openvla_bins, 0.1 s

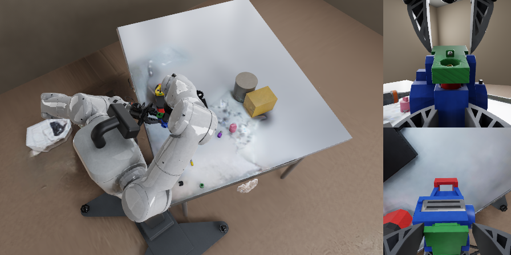R -110 -56 1188, -18 40 90, -38 82 -43, 46. L -157 -42 1258, 92 26 -30, -37 82 -43, 25. Camera 1199, 0 -51 -86

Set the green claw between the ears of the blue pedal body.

130 124 120 128 128 128 128 128 128 128 128 128 128 0
